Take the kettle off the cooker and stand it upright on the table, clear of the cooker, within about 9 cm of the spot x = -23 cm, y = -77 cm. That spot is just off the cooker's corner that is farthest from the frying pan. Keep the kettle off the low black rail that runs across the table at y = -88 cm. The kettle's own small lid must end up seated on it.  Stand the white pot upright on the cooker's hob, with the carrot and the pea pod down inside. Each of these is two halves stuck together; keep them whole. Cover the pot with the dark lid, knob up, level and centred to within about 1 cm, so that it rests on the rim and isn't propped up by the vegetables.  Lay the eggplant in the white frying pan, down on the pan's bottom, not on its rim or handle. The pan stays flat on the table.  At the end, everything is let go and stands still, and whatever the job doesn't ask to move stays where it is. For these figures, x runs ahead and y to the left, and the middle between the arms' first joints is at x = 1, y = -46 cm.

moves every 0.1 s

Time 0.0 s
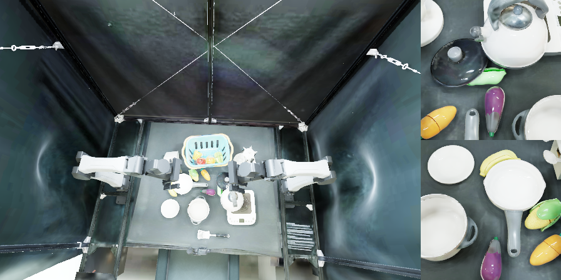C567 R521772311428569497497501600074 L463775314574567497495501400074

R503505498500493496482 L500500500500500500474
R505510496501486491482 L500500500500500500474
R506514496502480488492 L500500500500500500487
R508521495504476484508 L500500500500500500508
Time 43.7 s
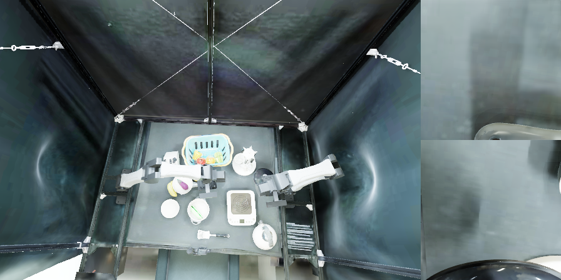C567 R571804325499598521401502487023 L492829334502600506401502490051

L498508501
L498508501
L497508501
L498506500
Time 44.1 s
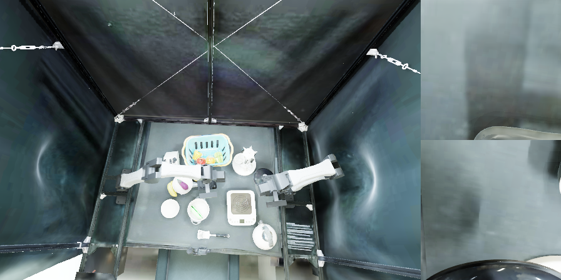C567 R571804325499598521401502487023 L492830334501600506401502490051

L499504500
hold
hold
hold
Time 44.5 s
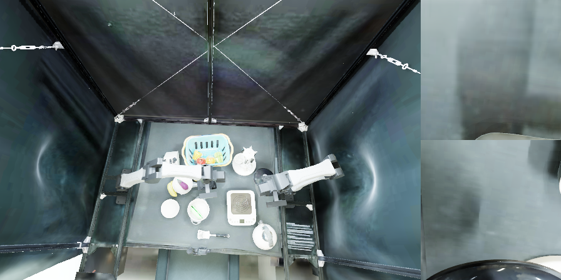C567 R571804325499598521401502487023 L491831334500600506401501490051

hold
L500499500500500500460
L500499500500500500460
L500499500500500500463
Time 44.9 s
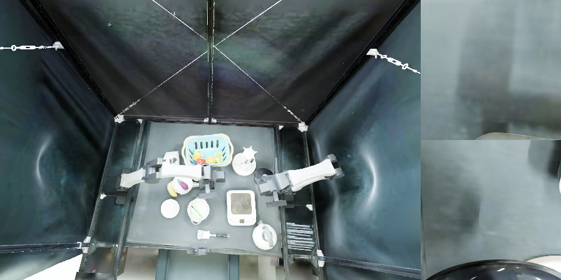C567 R571804325499598521401502487023 L491831334500600506401501490029

L500499500500500500472
L500499500500500500473
L500499500500500500473
L500492495500500501490
L499484490500500503490
L506470483500499499490
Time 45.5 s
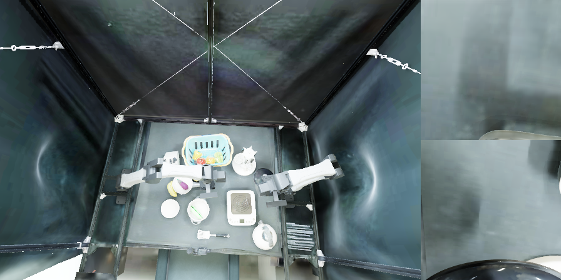C567 R571804325499598521401501487023 L493830334501600506401501490028

L510458477500498495490
L507455461498495491490
L502457448496492489490
L492465443494490490490
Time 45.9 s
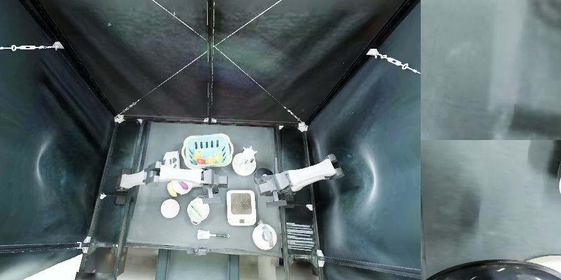C567 R571804325499598521401501487023 L497822324508600506401508487028

L489462445493488489490
L488459448492487487490
L495463464493488487490
L494466463493488487490
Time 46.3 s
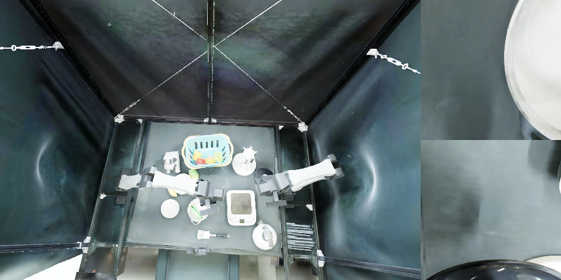C567 R571804325499598521401501487023 L493817311513599505403513479028

L492470460492488488490
L488470453492488488490
L489468447492489487490
L491466445492489485490
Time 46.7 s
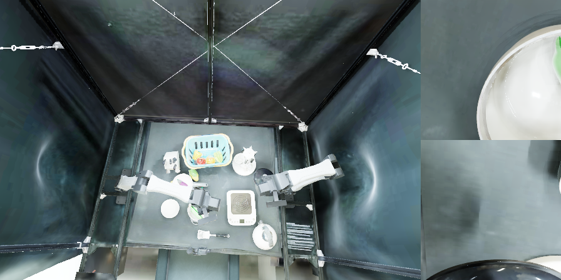C567 R571804325499598521401501487023 L489815299517598503406517471028

L492466450492488485490
L494480460493489486490
L496494468493490488490
L498507481495493491490
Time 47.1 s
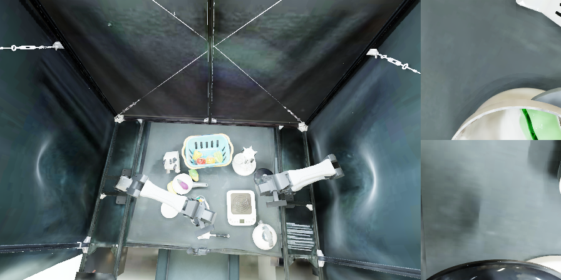C567 R571804325499598521401501487023 L486816287523597501409522464028

L502510489496495492490
L506503493496496492490
L508498495496497492490
L509495495496498492490
